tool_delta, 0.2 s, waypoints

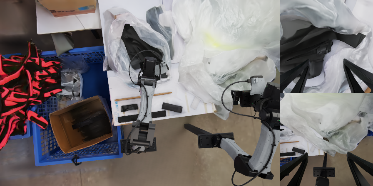R 481 957 45, -6 90 42, 100 3 7, 98. L 72 1176 187, 15 90 42, 45 32 -84, 82. Camera 2019, 1 100 4, 100 -1 0

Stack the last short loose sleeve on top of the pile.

R500500500500500500501 L504503518500502493500
